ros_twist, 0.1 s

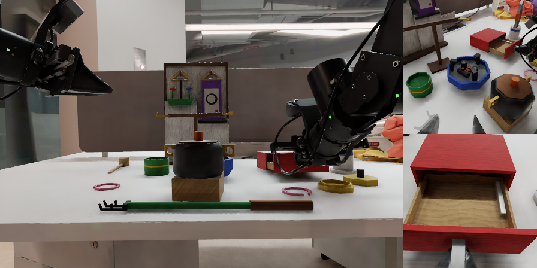R 488 -210 41, 88 2 -48, 2 -100 0, 10. L 366 160 180, 70 -67 -26, -69 -72 0, 28. Camera -32 -14 118, 100 3 -3, 3 -100 -2

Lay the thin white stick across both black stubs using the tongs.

right_twist: {linear: {x: 0.002, y: -0.001, z: 0.008}, angular: {x: -0.02, y: 0.00, z: -0.01}}
right_gripper: {position: 0.000}
left_twist: {linear: {x: 0.000, y: 0.000, z: 0.000}, angular: {x: 0.00, y: 0.00, z: 0.00}}
left_gripper: {position: 0.028}
